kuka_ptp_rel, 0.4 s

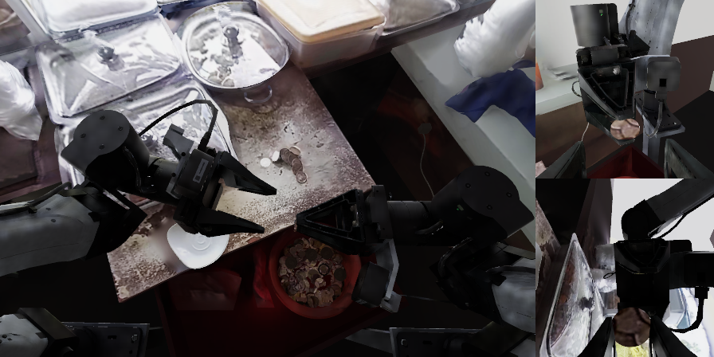R joints 30 71 14 55 -61 -91, 164 -47 197, -1 100 -2, 2 2 100, 23. L joints -31 88 29 58 74 1, 180 13 213, -26 -96 0, -96 26 0, 50. Camera 56 -2 566, 42 1 -91, 2 -100 -1

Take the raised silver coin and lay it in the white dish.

R: PTP_REL {A1 0.21, A2 -0.05, A3 -0.42, A4 0.66, A5 0.53, A6 0.60}
R: GRIP(18.5)
L: PTP_REL {A1 0.01, A2 0.00, A3 -0.06, A4 0.09, A5 -0.03, A6 0.00}
L: GRIP(50.3)
